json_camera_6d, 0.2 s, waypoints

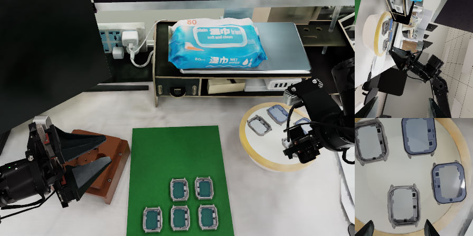R 246 50 592, -15 26 95, 91 -33 23, 46. L -121 56 484, 89 -30 34, -1 -76 -65, 48. Camera 604, 0 -60 -80
{"right": {"position": [0.246, 0.050, 0.592], "rotation": [-0.378, -0.906, 0.192, 0.914, -0.332, 0.232], "gripper": 0.046}, "left": {"position": [-0.121, 0.056, 0.484], "rotation": [-0.452, -0.578, 0.679, -0.006, -0.760, -0.650], "gripper": 0.048}}

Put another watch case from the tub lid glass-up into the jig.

{"right": {"position": [0.246, 0.047, 0.596], "rotation": [-0.395, -0.903, 0.166, 0.900, -0.345, 0.266], "gripper": 0.045}, "left": {"position": [-0.121, 0.056, 0.484], "rotation": [-0.453, -0.577, 0.680, -0.006, -0.760, -0.650], "gripper": 0.048}}
